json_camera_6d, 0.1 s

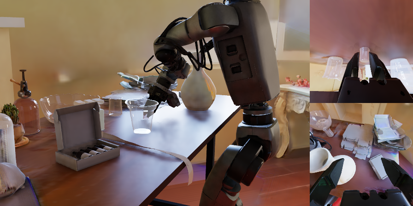R 190 -208 1430, -79 57 23, 16 -17 97, 82. L -26 36 1216, -48 88 -7, 48 19 -86, 20. Camera 308, 1 -98 -21
{"right": {"position": [0.190, -0.208, 1.430], "rotation": [-0.592, -0.805, -0.042, 0.162, -0.170, 0.972], "gripper": 0.082}, "left": {"position": [-0.026, 0.036, 1.216], "rotation": [0.739, 0.445, 0.507, 0.477, 0.187, -0.859], "gripper": 0.020}}

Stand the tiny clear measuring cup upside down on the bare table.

{"right": {"position": [0.190, -0.208, 1.430], "rotation": [-0.592, -0.805, -0.043, 0.162, -0.171, 0.972], "gripper": 0.082}, "left": {"position": [-0.026, 0.036, 1.216], "rotation": [0.739, 0.445, 0.507, 0.477, 0.187, -0.859], "gripper": 0.042}}
